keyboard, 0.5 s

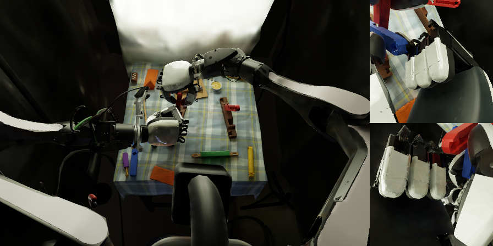R -17 645 453, -16 82 -55, 97 2 -25, 13, tips 45 91 65, 45 52 70, 24 75 6, 38 73 -9, 50 73 -26. L -42 649 406, 16 81 56, 97 -2 -24, 12, tips 39 -90 69, 39 -51 72, 23 -73 11, 38 -73 -4, 48 -73 -18. Camera 755, 1 86 50, 100 -1 0

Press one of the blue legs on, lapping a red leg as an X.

R> x13 L> d4 f2 s1 x12
